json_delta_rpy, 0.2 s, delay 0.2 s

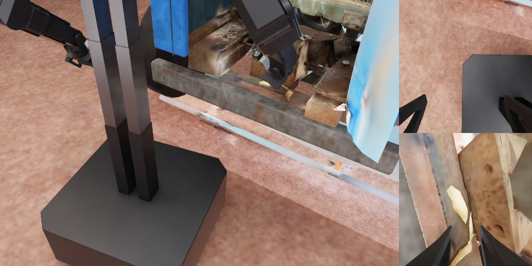R 285 -443 -117, 65 19 -74, 74 -39 55, 36. L 197 282 -178, 38 1 -92, 1 -100 0, 99. Base. Camera -838 -608 561, 71 29 -64, 37 -93 0

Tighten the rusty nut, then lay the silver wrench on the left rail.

{"right": {"position": {"x": -3.3, "y": -11.2, "z": 37.3}, "rotation": {"roll": 2.4, "pitch": 5.0, "yaw": -2.3}, "grip": 0.37}}
